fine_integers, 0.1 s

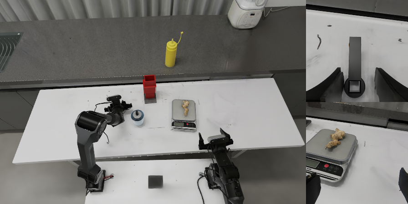R 177 -281 125, 93 7 -35, 12 -98 13, 99. L 429 213 29, 81 11 -58, 15 -99 2, 38. Camera -162 13 983, 53 -1 -85, -3 -100 -1
17710,-28102,12519,25426,2707,17662,9900,42858,21345,2901,-27386,-2274,-14156,3831

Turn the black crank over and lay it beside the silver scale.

17711,-28104,12515,25426,2709,17658,9900,42569,21902,2407,-27201,-2268,-14055,3796
